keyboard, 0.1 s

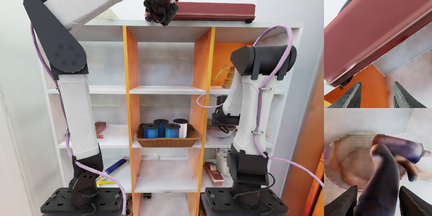R 337 246 698, 40 36 85, 91 -5 -41, 45. L -6 -214 589, -2 6 100, 80 61 -2, 33. Camera 676, 0 24 97, 100 -1 0

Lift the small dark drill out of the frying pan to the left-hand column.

R> a5 r1 s15 k1 e1 x45
